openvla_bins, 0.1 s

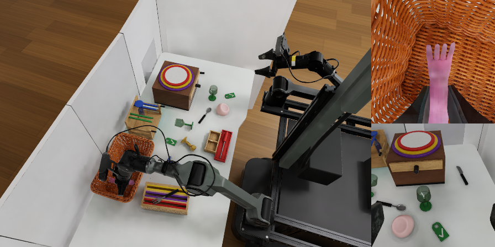R 337 -273 1131, -87 -1 50, 32 -78 54, 100. L -273 242 1044, -30 50 81, 0 -85 52, 18. Camera 1107, 0 -52 -85

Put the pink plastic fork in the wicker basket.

128 128 128 128 128 128 255 128 129 130 127 128 128 27
